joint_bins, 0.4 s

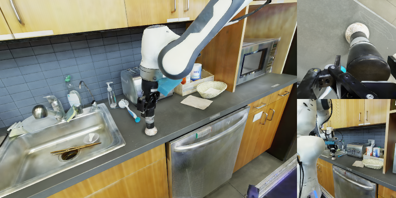R joints 26 15 12 -122 -10 148 17, 490 381 117, 18 10 -98, -48 88 0, 76. Camera -13 612 450, 81 -38 -44, -47 -88 -10

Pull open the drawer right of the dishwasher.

128 128 128 128 128 128 128 223
